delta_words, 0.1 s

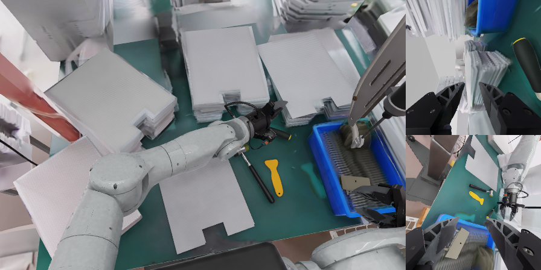R 401 628 100, -55 73 40, -38 -65 66, 57. L 262 684 414, 82 17 55, -15 98 -9, 30. Camera 790, 0 91 41, 100 0 0

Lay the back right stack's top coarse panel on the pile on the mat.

R right 0 open 1 L right 9 down 1 away 6 tipaway 0 close 1
